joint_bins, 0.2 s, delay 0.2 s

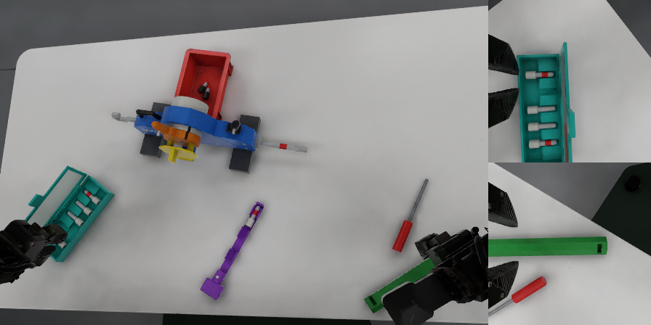R joints -106 -81 135 -115 9 1 58, 324 -367 57, -3 5 -100, 83 55 0, 45. L joints -45 79 -73 -129 147 -18 73, 336 332 65, 11 13 -98, 79 -61 1, 19. Camera 308 -204 862, 23 20 -95, 5 -98 -20

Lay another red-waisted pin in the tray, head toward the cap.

128 128 128 128 128 128 128 123 128 128 128 127 128 128 128 54
